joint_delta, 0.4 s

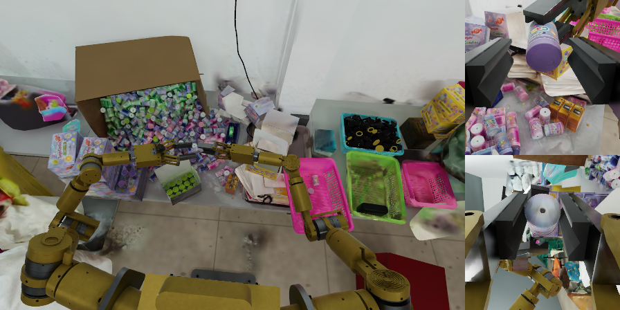R joints -52 89 87 -62 77 66 14, 545 125 308, 16 98 -14, 0 -14 -99, 26. L joints 51 57 -70 -102 -75 56 20, 528 168 310, 38 -89 -27, -91 -40 5, 47. Camera -6 -38 1243, 49 3 -87, 9 -100 2

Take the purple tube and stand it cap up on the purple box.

R501500501501500502500474 L496509507509502495506453
